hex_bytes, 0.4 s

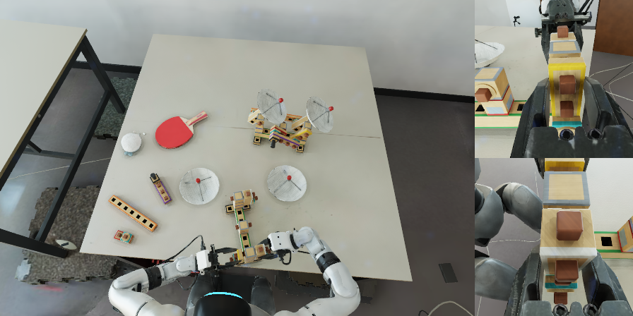R 87 945 152, -84 51 -18, -21 0 98, 31. L 9 926 136, 98 1 20, 20 -1 -98, 31. Camera 1050, 1 88 47, 100 -1 0

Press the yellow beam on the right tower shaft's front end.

80F7FD8168108147F2FFF80B80882F7FD802800FFF
